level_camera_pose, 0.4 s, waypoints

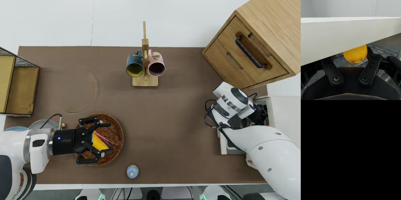R 621 632 -38, 78 2 -63, -63 1 -78, 71. L -131 455 -57, 90 42 6, 23 -38 -89, 87. Camera 758, 1 99 16, 100 -1 0
R655658240578502437437501422071 L467614236590542506523462411087

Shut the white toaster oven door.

R641657246581501441441500419070 L467614236590542506524461411087
